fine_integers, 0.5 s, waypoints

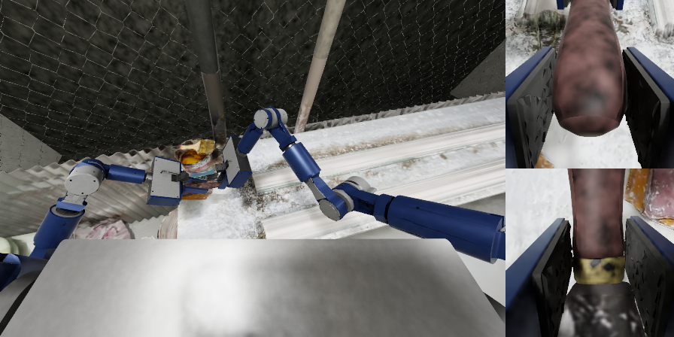R 433 120 187, -12 48 -87, 97 25 0, 25. L 416 187 188, 19 -74 -65, -97 -25 1, 29. Base. Camera 118 2 720, 58 0 -81, 0 -100 0
43276,12048,18718,-16550,-21335,-4366,2505,41561,18742,18846,19494,-15007,8974,2940,0,0,0

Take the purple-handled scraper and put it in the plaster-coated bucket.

43277,12098,18911,-16484,-21345,-4476,6624,41518,18775,18790,19500,-15025,8945,0,-6,2,6
